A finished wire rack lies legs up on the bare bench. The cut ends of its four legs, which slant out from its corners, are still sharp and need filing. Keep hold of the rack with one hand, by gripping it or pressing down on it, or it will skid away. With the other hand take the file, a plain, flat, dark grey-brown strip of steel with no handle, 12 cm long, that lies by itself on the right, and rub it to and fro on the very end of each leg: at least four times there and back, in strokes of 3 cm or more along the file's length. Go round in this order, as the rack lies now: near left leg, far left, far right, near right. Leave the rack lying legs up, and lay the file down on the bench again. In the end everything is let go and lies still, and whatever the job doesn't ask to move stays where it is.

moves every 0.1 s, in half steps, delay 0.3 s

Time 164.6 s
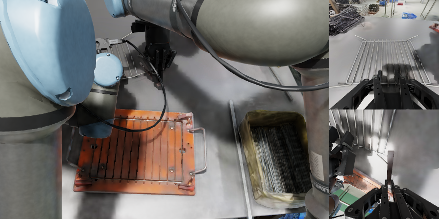C554 R506665395505586450582526551013 L457673407479575563595500531044

R517500477
R504500497498498499490
R492500519
R484500530
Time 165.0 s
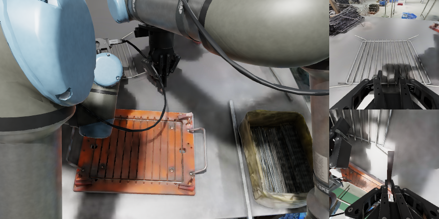C554 R509665390505586449582526551012 L457673407479575563595500531044

R483502527
R482502529498500499490
R482504529
R482504529
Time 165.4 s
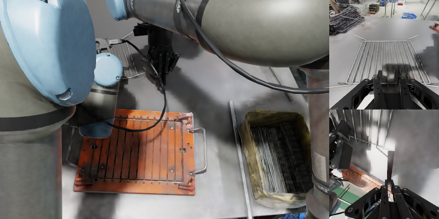C554 R507665394506585448582526552012 L457673407479575563595500531044

R485504524498500499490
R497502505
R508502484496498498490
R517502473
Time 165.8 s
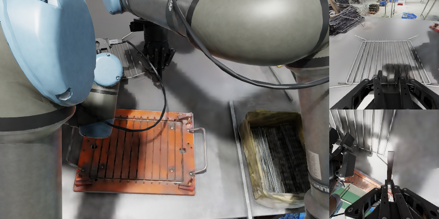C554 R504665399506585448582526551012 L457673407479575563595500531044

R516500474
R517500477
R516500479
R514500482498500499490
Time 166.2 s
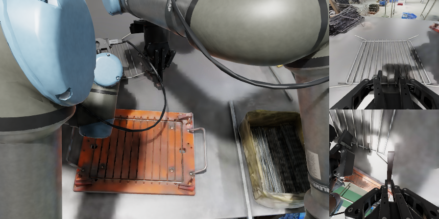C554 R506665395507584446582526551012 L457673407479575563595500531044

R511500483
R513500484
R511500488
R505488496
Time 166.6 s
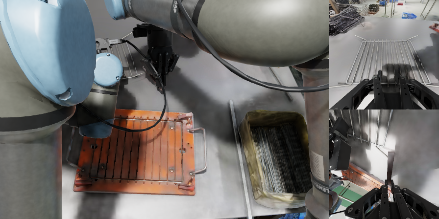C554 R508665391508583446582526551012 L457673407479575563595500531044

R502476501
R502466501
R501466503
R501470503
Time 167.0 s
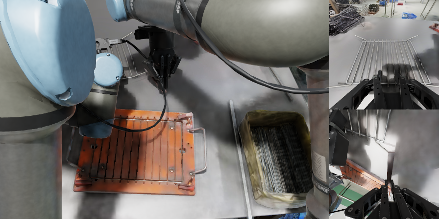C554 R509663389508583445582526551012 L457673407479575563595500531044

R500482504
R501492503
hold
hold
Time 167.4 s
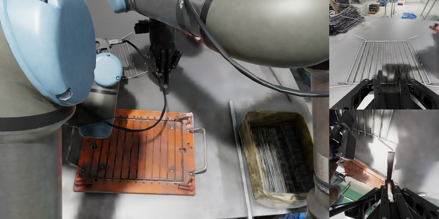C554 R509658389508583445582526551012 L457673407479575563595500531044

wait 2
R513504505503496499490
R550514517506488501490
R600526530513476500490
R650534541520464501490
R686534546524454497490
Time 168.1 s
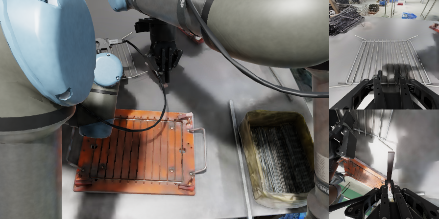C554 R512659390509584447580525554012 L457673407479575563595500531044

R712532544523450492490
R723524536520448488490
R722514524516450483490
R708502512512452481490
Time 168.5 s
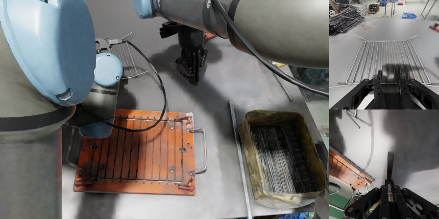C554 R544665398523590463563515576012 L457673407479575563595500531044

R678496501507460479490
R639492494503470481490
R586494496502484488490
R538496497500494496490
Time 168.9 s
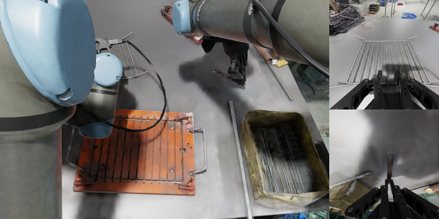C554 R583666401542589481538502593012 L457673407479575563595500531044

R509500500
hold
hold
hold
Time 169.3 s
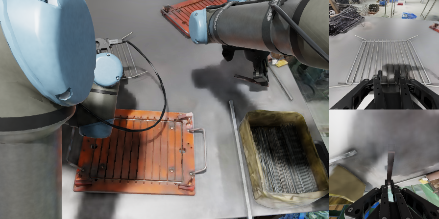C554 R593665401548586484531500595012 L457673407479575563595500531044

hold
R500512500
R500524500
R500534500
R499532497
R499524497
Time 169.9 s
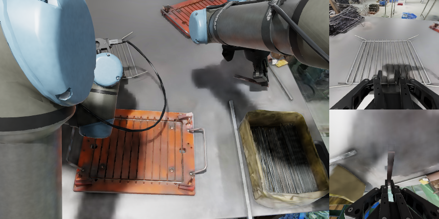C554 R593667401548587484531500595012 L457673407479575563595500531044

R501516498
R500512500
R501512498
R499508497500500500522 L501500498500500500514
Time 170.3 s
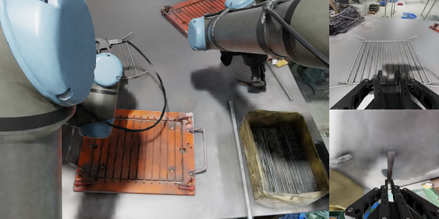C554 R593671401548587484531500595012 L457673407479575563595500531044

R499504497500500500522 L501500498500500500508
R501502498500500500522 L500500500500500500508
R500502500500500500513
hold
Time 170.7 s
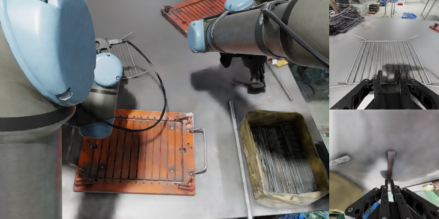C554 R593673401548587484531500595021 L457673407479575563595500531048

hold
hold
hold
hold
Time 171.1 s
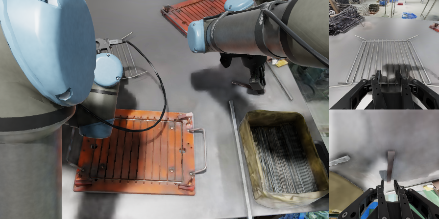C554 R593673401548587484531500595034 L457673407479575563595500531052

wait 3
R500488500500500500516 L500488500
R500476500500500500516 L500476500
R500470500500500500516 L500472500
R499468502500500500540 L500470500500500500536
R500468500500500500538 L500470500500500500536
R499464502502500501537 L500464500501500498535
